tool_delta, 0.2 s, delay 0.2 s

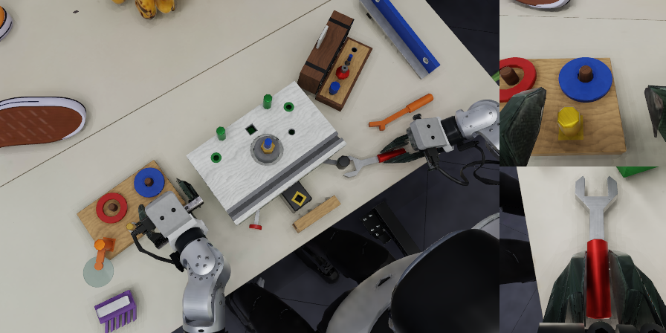R 267 753 214, -76 62 -20, -25 1 97, 16. L -151 714 131, -53 43 73, 81 -1 59, 72. Camera 771, 1 97 25, 100 -1 0

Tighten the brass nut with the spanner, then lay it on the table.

R500500500500500500484 L502495501502501500501
